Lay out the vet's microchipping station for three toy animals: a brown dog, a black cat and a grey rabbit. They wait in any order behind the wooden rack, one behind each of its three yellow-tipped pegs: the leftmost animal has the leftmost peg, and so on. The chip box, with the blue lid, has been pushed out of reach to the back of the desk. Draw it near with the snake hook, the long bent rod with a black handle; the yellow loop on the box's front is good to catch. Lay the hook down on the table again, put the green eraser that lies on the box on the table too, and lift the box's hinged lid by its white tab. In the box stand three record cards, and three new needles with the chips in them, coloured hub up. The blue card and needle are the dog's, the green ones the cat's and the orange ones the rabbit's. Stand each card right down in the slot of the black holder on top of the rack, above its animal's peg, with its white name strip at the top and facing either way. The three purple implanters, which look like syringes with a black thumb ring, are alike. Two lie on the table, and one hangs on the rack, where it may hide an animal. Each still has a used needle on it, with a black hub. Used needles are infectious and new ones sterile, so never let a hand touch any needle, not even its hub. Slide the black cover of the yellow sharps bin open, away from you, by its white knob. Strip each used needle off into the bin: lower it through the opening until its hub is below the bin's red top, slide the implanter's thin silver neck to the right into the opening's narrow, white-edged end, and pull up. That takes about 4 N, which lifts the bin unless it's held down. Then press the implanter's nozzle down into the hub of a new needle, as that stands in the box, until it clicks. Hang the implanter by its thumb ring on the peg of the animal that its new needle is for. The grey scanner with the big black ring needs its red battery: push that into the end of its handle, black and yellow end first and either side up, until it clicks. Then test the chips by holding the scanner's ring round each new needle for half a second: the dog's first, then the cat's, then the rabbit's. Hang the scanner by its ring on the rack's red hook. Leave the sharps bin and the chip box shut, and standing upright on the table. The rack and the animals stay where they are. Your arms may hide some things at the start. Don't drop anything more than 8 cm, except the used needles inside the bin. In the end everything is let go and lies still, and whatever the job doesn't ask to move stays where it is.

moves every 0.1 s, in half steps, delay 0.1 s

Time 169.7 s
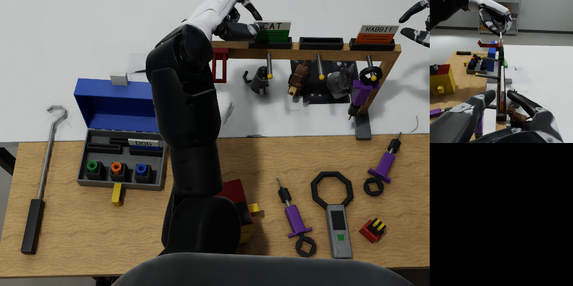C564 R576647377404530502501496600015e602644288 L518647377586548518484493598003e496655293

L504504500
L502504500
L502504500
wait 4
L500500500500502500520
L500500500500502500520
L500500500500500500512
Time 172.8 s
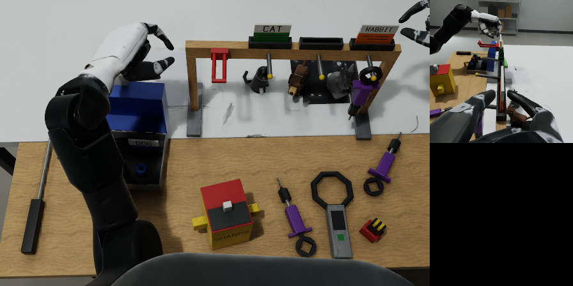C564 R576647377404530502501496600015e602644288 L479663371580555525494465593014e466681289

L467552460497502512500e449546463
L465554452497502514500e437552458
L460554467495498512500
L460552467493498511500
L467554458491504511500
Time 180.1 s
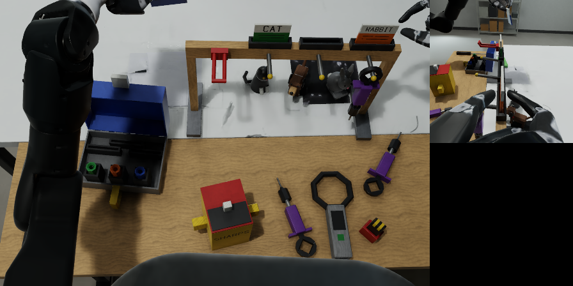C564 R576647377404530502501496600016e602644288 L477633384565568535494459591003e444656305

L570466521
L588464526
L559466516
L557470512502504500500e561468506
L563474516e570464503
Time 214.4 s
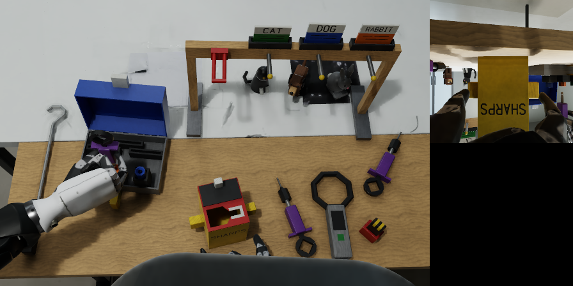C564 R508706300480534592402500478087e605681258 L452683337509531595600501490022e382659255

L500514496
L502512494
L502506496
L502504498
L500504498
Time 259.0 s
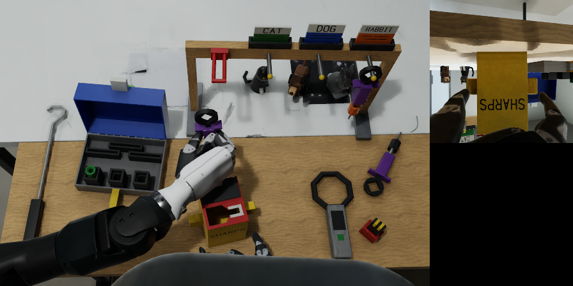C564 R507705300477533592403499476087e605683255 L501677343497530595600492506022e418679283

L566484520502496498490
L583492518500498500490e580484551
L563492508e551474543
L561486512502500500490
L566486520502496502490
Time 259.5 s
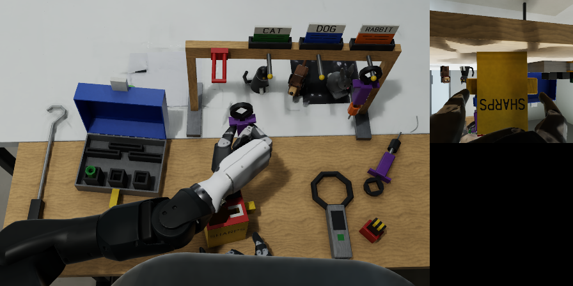C564 R507705300477533592403499476087e605683255 L513676347494529595599492509022e431676291

L584492520500498504490
L563492508e556472532
L561490510502500502490e556466532
L567488519504498506490
L576488523504498506490
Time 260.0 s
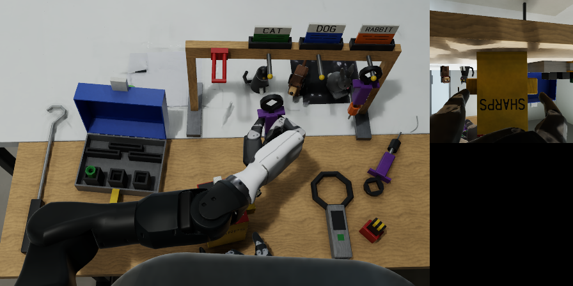C564 R507705300477533592403499476087e605683255 L526676352489529595599496512022e445672297

L561490510
L551492509502500502490e549474517
L545496511502500504490e545472515
L541490513
L537488509502500502490
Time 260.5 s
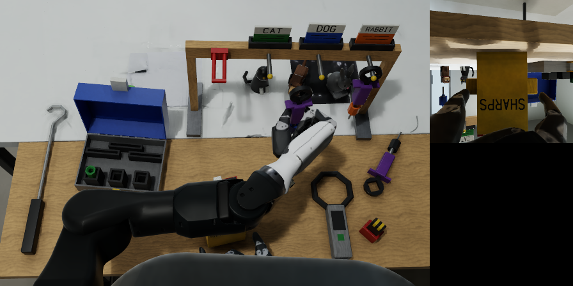C564 R507705300477533592403499476087e605683255 L537676355487527595599499513022e456668300

L530492506
L524496504500500502490
L520496505
L520496505502500502490
L518496505e521480507
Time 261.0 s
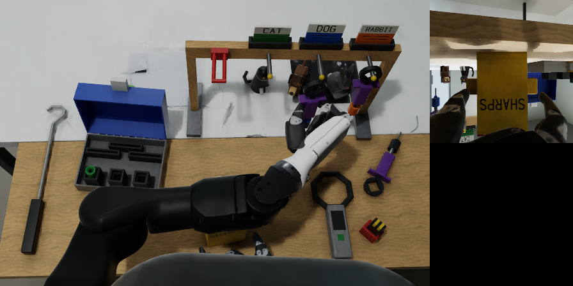C564 R507705300477533592403499476087e605683255 L542675357486526595599501514022e462666300

L518498503e521480507
L512492503
L506492504
L502496502
hold
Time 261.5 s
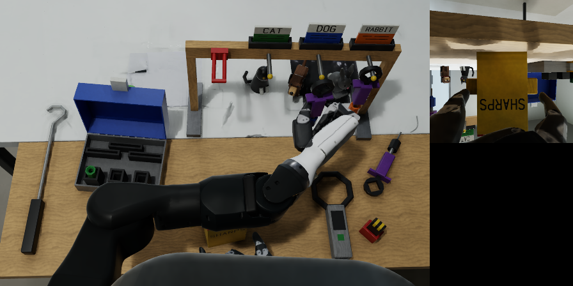C564 R507705300477533592403499476087e605683255 L545675357487526596599501513022e465664301

hold
hold
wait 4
L499500516500496502490
L500500528
L502500524
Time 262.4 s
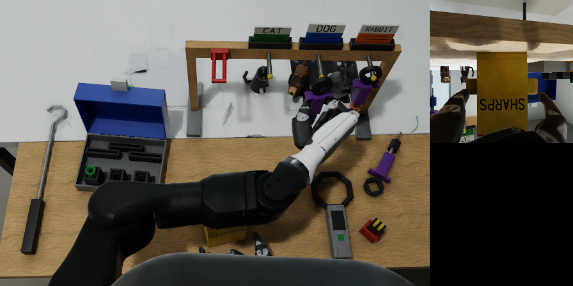C564 R507705300477533592403499476087e605683255 L544675360484525595599502516022e465663301

L505500520
L505502518
L503502520
L503500514
L503504510
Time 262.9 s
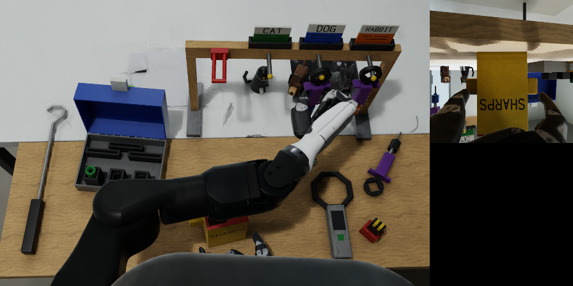C564 R507705300477533592403499476087e605683255 L544676365484525595599502516022e467663301

L503508508
L503512508
L502514506
L502510502500500500529
L504504500500500500529
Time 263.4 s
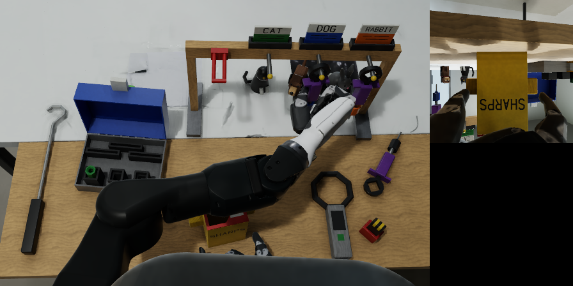C564 R507705300477533592403499476087e605683255 L544677367484525595599501516022e468663301

L504502498500500500519
L502504498500500502506
hold
hold
hold
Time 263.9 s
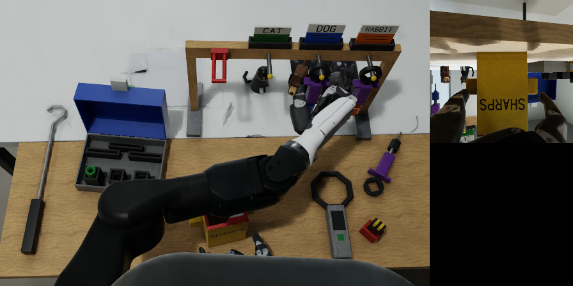C564 R507705300477533592403499476087e605683255 L545677367484525596599501516039e469663301

hold
hold
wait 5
R527506490494508502500 L501500488
R555510480488514505500 L502500474
R568514475484516507500 L504500468
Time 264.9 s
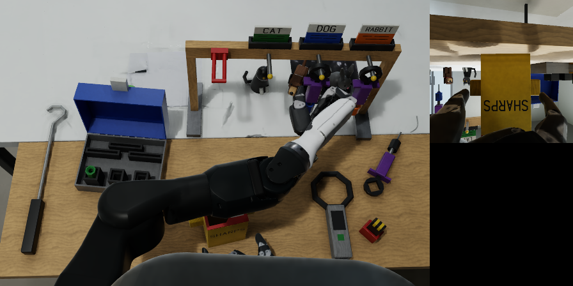C564 R512706299480536591402498480087e608682252 L545677365484525595599502516039e469663301

R573504483484516507500 L504498466
R575490487484516507500 L504496466
R576480491484518507500 L505494464
R574474497484516507495 L504496478
R574470503484516505495 L501500490
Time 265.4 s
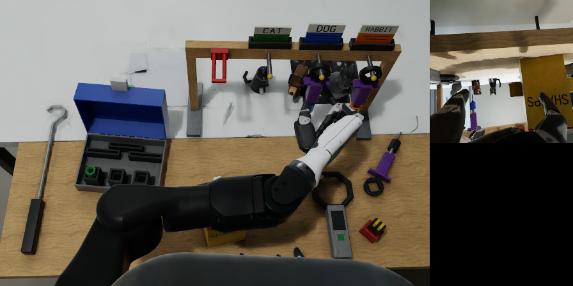C564 R528704295490548587401489494087e619675242 L547677357485525596599502516039e468665300

R575466509484516505500
R571464517484516505492
R570466525484518505492e537444483
R566466528484516505500e531446486
R563470536484516505493
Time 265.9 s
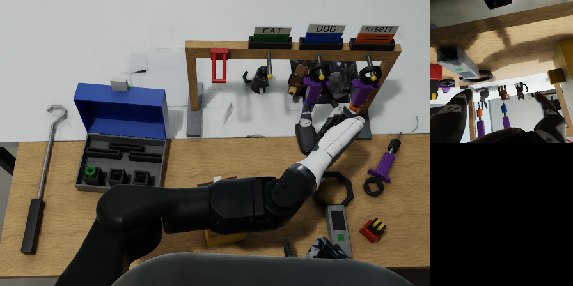C564 R545697299499561579402484511079e629662239 L546677357484525595599502516039e468665300

R563478542482516503493
R559480546484514503500
R558484554484514501493
R556488560484514501492
R552488563484514501500
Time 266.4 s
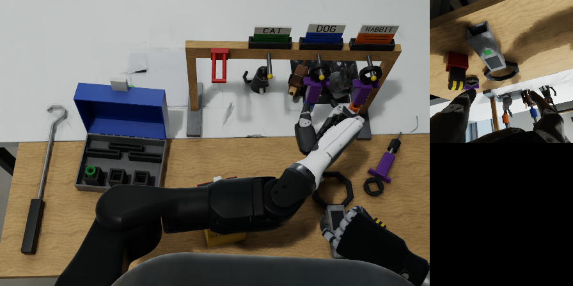C564 R559695309505575566405483526064e633651240 L546677357484525595599502516039e468665300

R548494563484514501493
R545498567484512501493
R541500567484512501500
R541504567486512501493
R539508567486512501493
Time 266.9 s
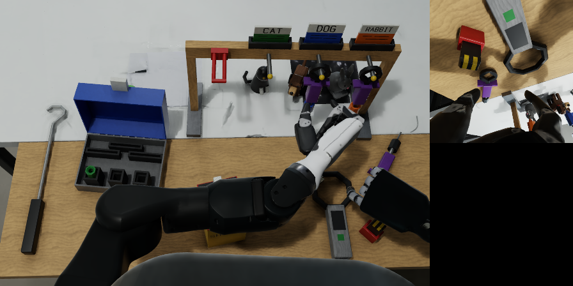C564 R571697323512585551409489540053e632647247 L546677357484525595599502516039e468665300

R539514567484510501500
R537518566486510499500
R534524564488510499500
R528526556488508499500e478486554
R517516539492506501500e483478543
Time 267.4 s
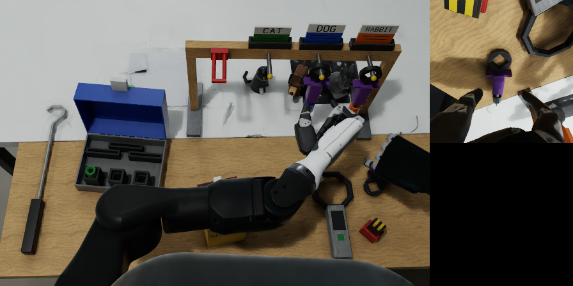C564 R581703337516591538413495549049e629646256 L546677357484525595599502516039e468665300

R514512533496504498500
R512512531496502498500
R510518525494502498500
R506516522496502500500e486484531
R503510518496502502500e488478529
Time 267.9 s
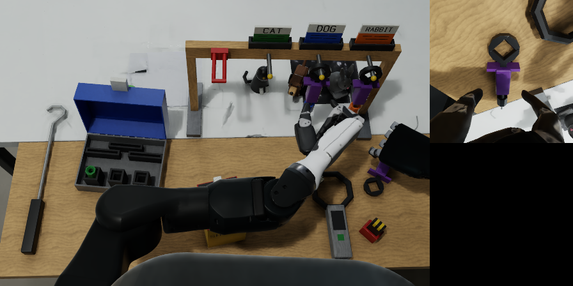C564 R585708342518593532414499552049e625645263 L546677357484525595599502516039e468665300

R507506518
R503502518500500498500
R501506514498500500500
R501508510e487484521
R503508512498502500500e488480523
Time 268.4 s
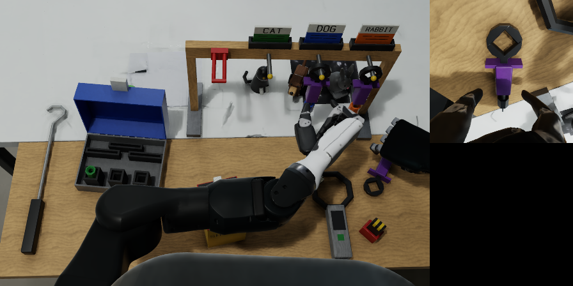C564 R587710345518594530415500553049e623642267 L546677357484525595599502516039e468665300

R503500510
R497494508
R494496504
R496498504
R496498504
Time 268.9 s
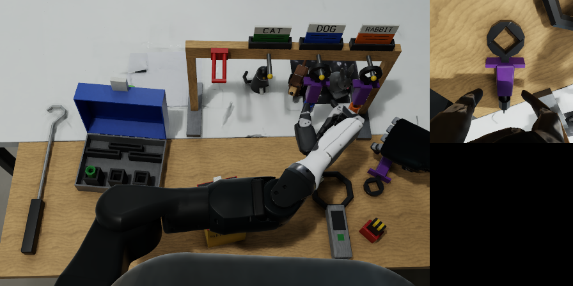C564 R588711346520594529415502553049e622640269 L546677357484525595599502516039e468665300

R494498502
hold
hold
hold
R500510504
R502518504
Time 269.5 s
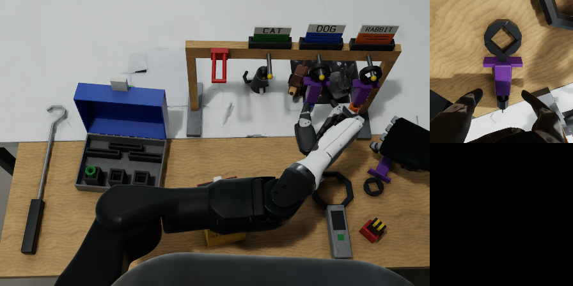C564 R587710347519593530415500553049e622640270 L546677357484525595599502516039e468665300

R504522502
R504522500e489496515
R504518498e491490515
R504514502
R503508508
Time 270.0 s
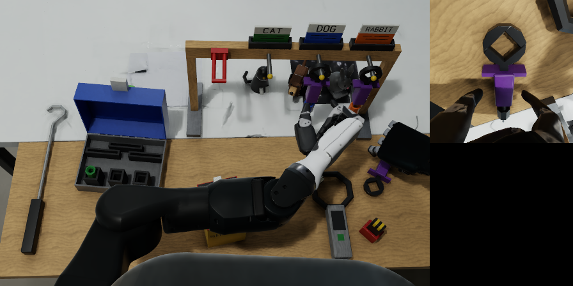C564 R588715347519594529415501553049e620641272 L546677357484525595599502516039e468665300

R502514506
R500512500
R500508498498498500460e493492511
R502506496498498498460e495490508
R504502500500500498481
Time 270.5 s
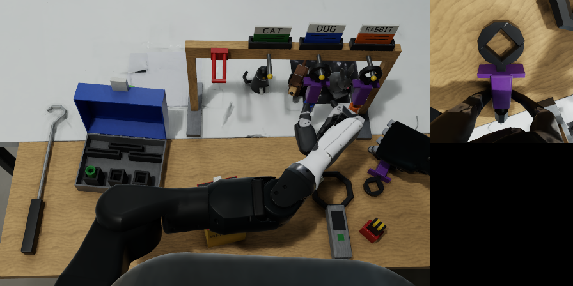C564 R588716348519594529415500553022e619641274 L546677357484525595599502516039e468665300

R500500502500500498484
R502500500500500498484
R502502498500500500484
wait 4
R500476500 L488496475498514494500
R502454500 L474492450495530488500
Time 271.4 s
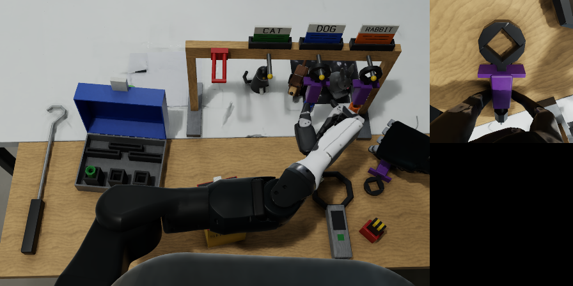C564 R588716347519594529415501552022e619640273 L547676355487525596599501513039e464665300

R483450489495512508490 L458494439495536484500
R465454480491526517490 L446498446495534486500
R448462472485528521490 L446498444495534486500
R446464470483526521490e509478491 L448496443495534486500
R448466472483524521490 L448498443495534486500
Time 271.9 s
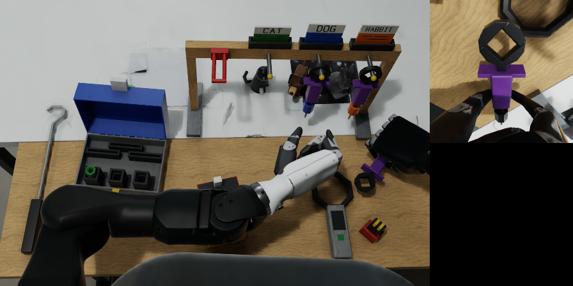C564 R579707343511598516427497569022e622635271 L540673338524527593597487479039e444667300

R452464473481522521490 L450498443495532488500
R450464473479520521490 L450498443495532488500
R450464475477520522490 L452496441495534486500e421520461
R448464478475518522490 L452498443493534486500e427528455
R448466478475514522490 L452502443491532487500
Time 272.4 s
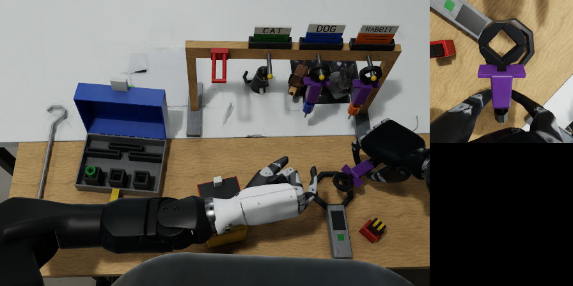C564 R568700335494600495443501582022e623632271 L531670322556525579582475449039e426668294

R448466478476512524490 L454504443493532486500
R450466477474512524490 L456496445495532486500
R454468479473510522490 L470500472498518494500e471528462
R453468481473508522490 L486504495e490536467
R452468479472504524490 L494506502
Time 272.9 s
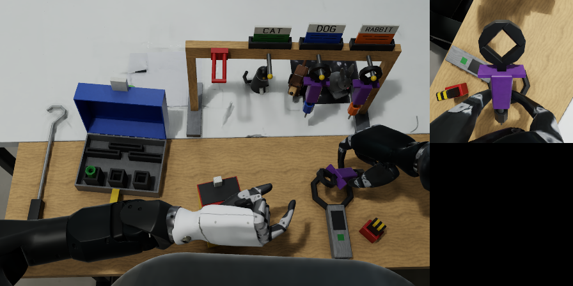C564 R557693329473592473452512587022e622631272 L524669313573522565568468434039e417672288

R452468479472502524490 L500508496
R455470481472502524490
R454472479472500524490 Le505520488
R456474479472496526490 Le505522486
R456472479472496526490e487524513
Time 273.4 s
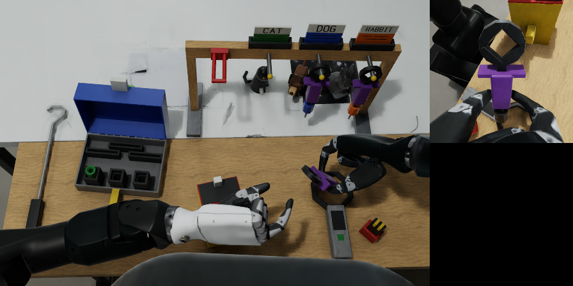C564 R547687323455574450449525582022e619632275 L524670312573522565568467435039e417675285

R457474481472496526490 L502504498
R456476479472494526490
R473488488483496515490
R477488492485494515490
R475484488483494517490 Le503514490
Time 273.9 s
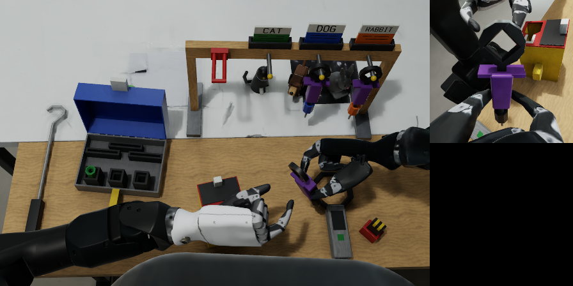C564 R539682319446554435441532575022e616636277 L524670312573523565568467435039e417677284

R473486488483494517490 Le503514490
R481490491491496511490
R486492495493496509490
R488490495493496509490
R485490493491496511490
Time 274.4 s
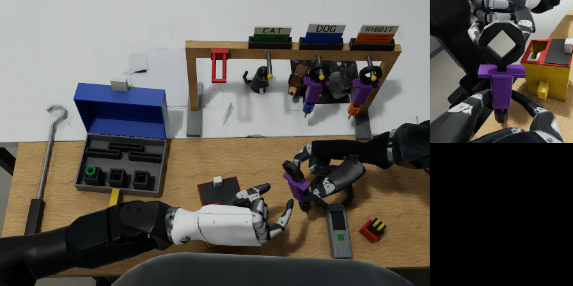C564 R535680317444542428436534569022e614639279 L524670312573523565568467435039e418678283

R485490493491496511490
R485492493493496511490
R485490493493496511490
R490492495494496506490
R494496498
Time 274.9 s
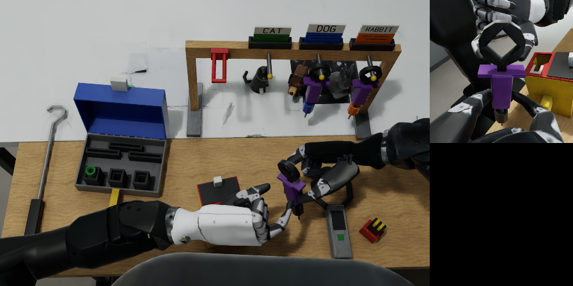C564 R532678315444533424432534565022e612641280 L524670312573523565568467435039e418678283

R496496500
hold
hold
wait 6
L510504505498500498500
L519508513
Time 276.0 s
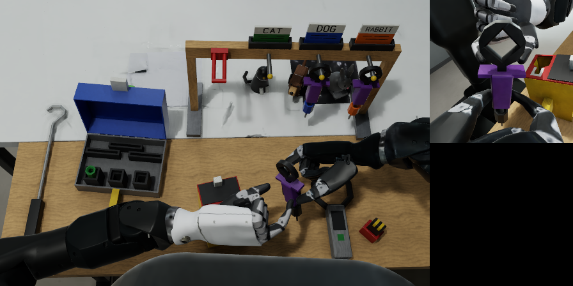C564 R532678315444532424432534565022e612641281 L525670312573522564568467434040e418679283

L521508515
L515504509
L513500507
L513500511
L513500513
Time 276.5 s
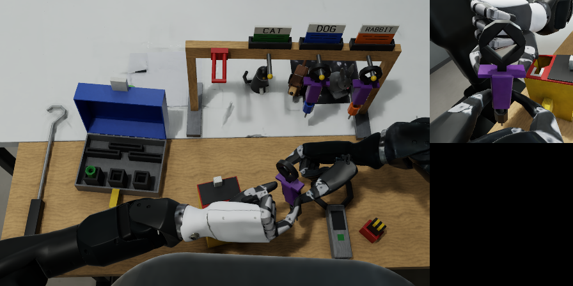C564 R532678315444532424432534565022e612641281 L528673314573524564568466435040e422680284

L513500511e518508501
L513500511e518510501
L511500509
L506502504498500498460
L502502502500500498460
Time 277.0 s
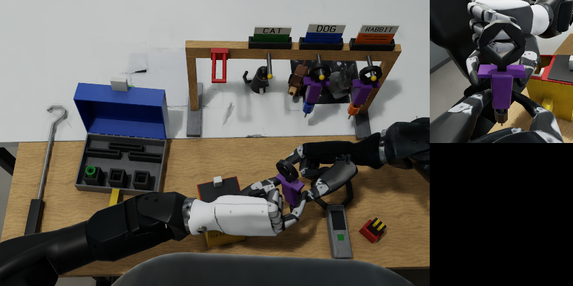C564 R532678315444532423431534564022e612641281 L530672317573522564568466435021e425681284

L500500500500500500482
L500500498500502500484
L500500500500500500484
L500500500500500500484
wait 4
R500502500500500500525
R500502500500500500525
R500500500500500500517
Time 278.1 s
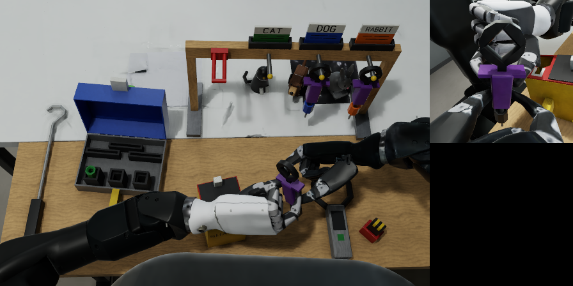C564 R532678315444532424431534564034e612641281 L530673316573523564568466435021e425681284

R502500498500500500506
hold
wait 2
R511494515
R522486533
R529480544
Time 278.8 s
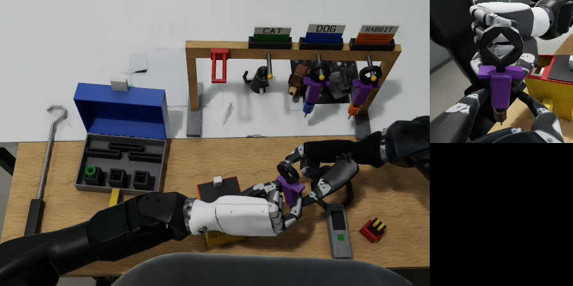C564 R534677317444532424431534564036e611641281 L530673316573523564568466435021e424681284

R529478546
R515492513514496501507 L478478500508500501490
R501506482526492500507 L456458497518500503490
R496510468524490498506 L450456497518500505490
R498514466524492496508 L446458498519500507490
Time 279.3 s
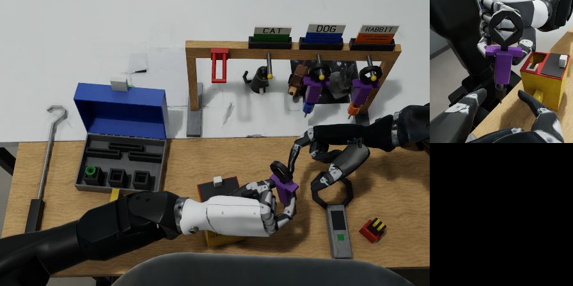C564 R536675319448541425428525565040e612640281 L525667315574518565567471432021e420678284

R496514466528492498508 L443454494519500511490
R496510468522492500505e518516477 L450458497517500509490
R494512468524492498508e518520477 L443464494515500513490
R492514468530492498508 L433472489513500517490
R494512470522492498505 L443476488511500515490
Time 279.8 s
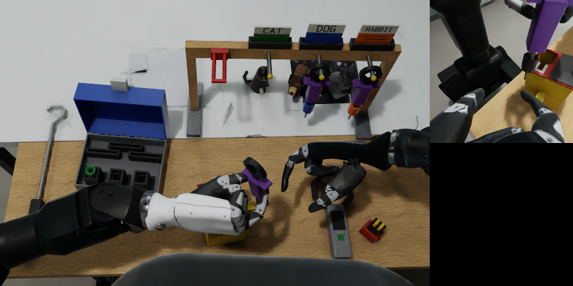C564 R534678312453560435424510564048e616642276 L513659313573517567569485429021e407668283

R494512472522494498507 L439496488509500519490
R490514473528492498508 L433512483508502524490
R492510472522492498506 L443514486505502520490
R492510472526492498508e511520479 L468508496501500510490
R490514471534492498507e512524475 L488502501
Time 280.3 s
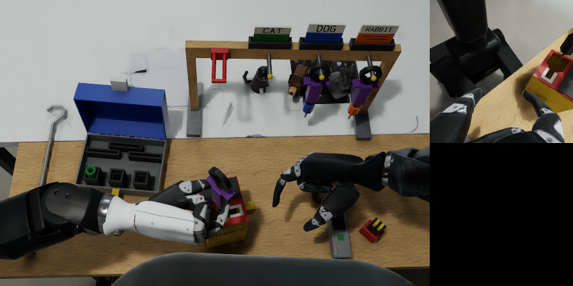C564 R531680307458574447420498560055e619643273 L501660310571523567569498428021e396659279

R484516467536492500510 L498500498
R486518467536492498508
R484518469536492498510
R484518469536490498507
R482518471536490498509
